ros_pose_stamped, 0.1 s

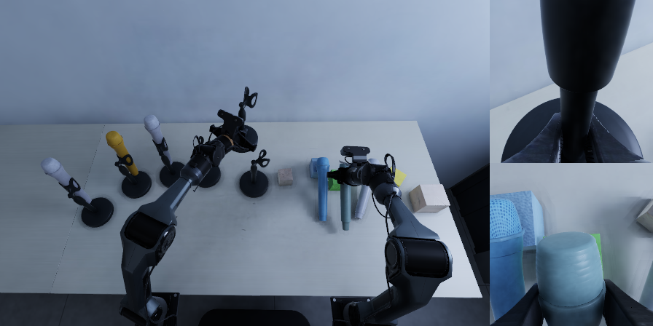R 426 -314 114, 42 3 -91, -4 -100 -5, 44. L 542 46 219, 76 -39 -53, -47 -88 -2, 16. Camera 4 1 967, 48 4 -87, 2 -100 -3
right_pose: {position: {x: 0.4256, y: -0.3135, z: 0.1143}, orientation: {x: -0.976, y: 0.026, z: -0.215, w: 0.020}}
right_gripper: {position: 0.0439}
left_pose: {position: {x: 0.5417, y: 0.0457, z: 0.2194}, orientation: {x: 0.847, y: -0.216, z: 0.474, w: 0.108}}
left_gripper: {position: 0.0158}

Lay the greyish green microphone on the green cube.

right_pose: {position: {x: 0.4240, y: -0.3156, z: 0.1156}, orientation: {x: -0.977, y: 0.026, z: -0.210, w: 0.019}}
right_gripper: {position: 0.0000}
left_pose: {position: {x: 0.5753, y: 0.0436, z: 0.2386}, orientation: {x: 0.822, y: -0.194, z: 0.522, w: 0.116}}
left_gripper: {position: 0.0000}
